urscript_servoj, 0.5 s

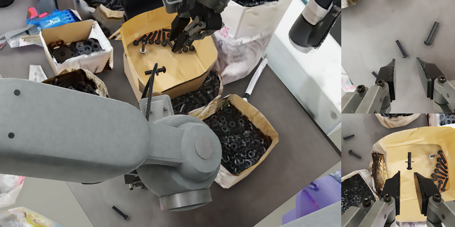R joints -112 -62 66 104 84 -27 -32, 442 -48 196, 6 30 -95, 100 -9 3, 20. L joints 144 65 -83 -131 -154 -13 -64, 276 60 59, 18 0 -98, -18 -98 -4, 26. Camera 68 187 860, 35 -24 -90, -38 -92 10
servoj([-1.9464, -1.0777, 1.1554, 1.8209, 1.4678, -0.4654, -0.5520]) # right
rq_move(203) # right
servoj([2.5094, 1.1408, -1.4547, -2.2894, -2.6923, -0.2224, -1.1134]) # left
rq_move(190) # left

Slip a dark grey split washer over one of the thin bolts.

servoj([-1.7570, -1.0394, 1.0076, 2.0894, 1.5283, -0.4910, -0.3963]) # right
rq_move(199) # right
servoj([2.6131, 1.0977, -1.5567, -2.2362, -2.7430, -0.2550, -1.1884]) # left
rq_move(192) # left
